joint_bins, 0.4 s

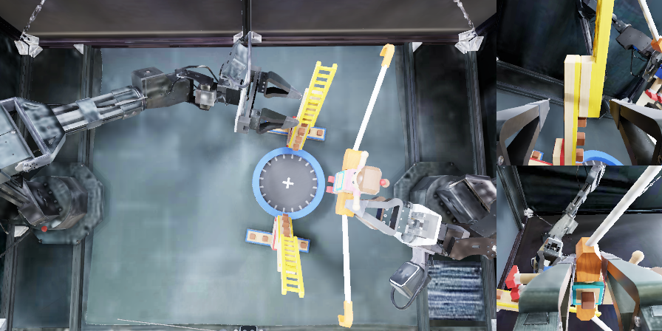R joints 34 -49 61 -104 50 18, -6 -164 324, 24 97 2, -3 -2 100, 21. L joints 34 21 13 60 -53 -70, 183 -93 228, -18 -98 -2, -90 15 41, 61. Camera 0 -7 853, 11 1 -99, 0 -100 -1

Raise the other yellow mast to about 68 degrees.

128 128 128 128 128 128 0 133 122 138 130 122 129 252
